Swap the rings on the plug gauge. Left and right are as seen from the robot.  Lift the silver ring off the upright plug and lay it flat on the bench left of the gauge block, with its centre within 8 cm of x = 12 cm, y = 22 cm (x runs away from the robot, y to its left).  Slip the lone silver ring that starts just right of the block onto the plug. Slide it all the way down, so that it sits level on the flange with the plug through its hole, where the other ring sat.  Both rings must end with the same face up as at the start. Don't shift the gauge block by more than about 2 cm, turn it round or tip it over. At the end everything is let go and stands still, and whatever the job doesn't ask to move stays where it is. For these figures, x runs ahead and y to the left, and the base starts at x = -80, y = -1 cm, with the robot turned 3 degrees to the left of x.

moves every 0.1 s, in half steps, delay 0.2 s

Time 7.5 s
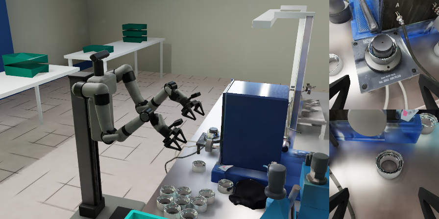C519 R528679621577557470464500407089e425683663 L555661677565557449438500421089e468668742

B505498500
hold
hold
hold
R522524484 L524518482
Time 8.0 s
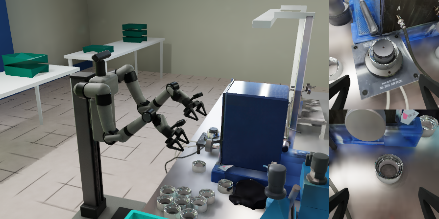C519 R531679620577557470464500407089e429682661 L557661675565557449438500421089e471667740

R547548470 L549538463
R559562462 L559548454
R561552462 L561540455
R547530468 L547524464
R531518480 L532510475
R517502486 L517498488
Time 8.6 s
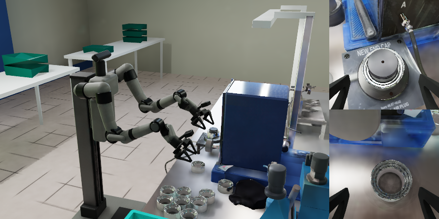C519 R542693614576558471464499407089e432680660 L569672666563559450438500422089e474663736

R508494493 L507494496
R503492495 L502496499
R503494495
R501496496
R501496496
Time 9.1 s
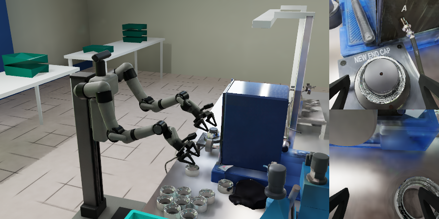C519 R545695612576558471464500407089e434678659 L571673664564558449438500422089e475659734

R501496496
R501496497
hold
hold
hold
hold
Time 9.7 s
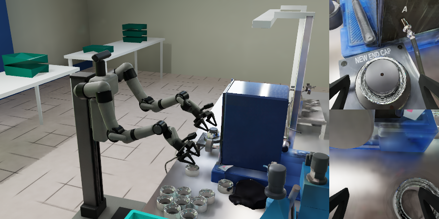C519 R545694612576557470464500407089e433678658 L571673664564558449438500422089e475659734

R472498471
R444496442
R443498439
R457514465502500506500
R483512499505498503500
R495504504
R497504503
